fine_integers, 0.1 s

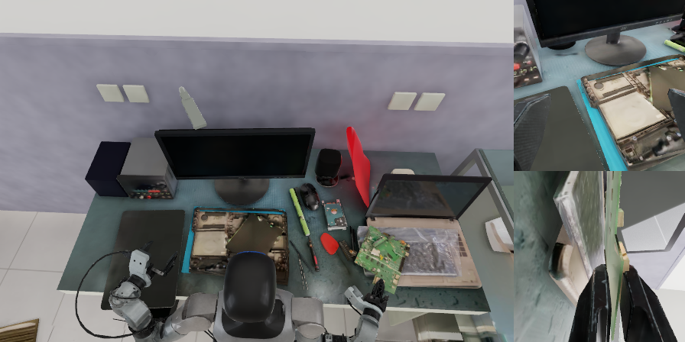R 136 -403 62, 89 -44 -14, 12 -7 99, 6. L 166 286 200, 90 -35 -25, -36 -93 1, 82. Camera -140 -21 1087, 56 3 -83, 5 -100 -1
13561,-40282,6158,15184,9375,8225,570,16550,28640,20003,22798,-4136,17675,8220

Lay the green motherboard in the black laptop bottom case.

13866,-39636,9138,14904,9584,8544,0,16549,28641,20006,22800,-4138,17677,8220
